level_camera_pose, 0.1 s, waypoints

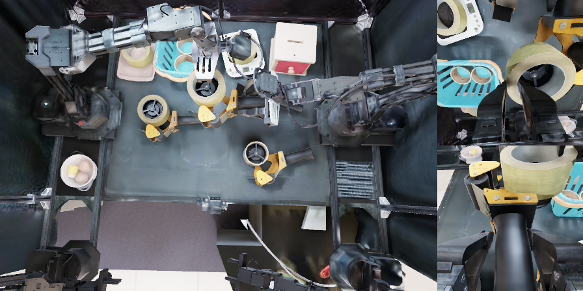R 78 743 262, -82 57 3, 5 3 100, 43. L -31 692 354, 8 100 2, -2 2 -100, 16. Camera 959, 0 98 18, 100 0 0
R520686316418557503505503600043 L492673338508600502498502400016

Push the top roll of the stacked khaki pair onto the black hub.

R519685315417556503505503600033 L492675337508599508497508400000
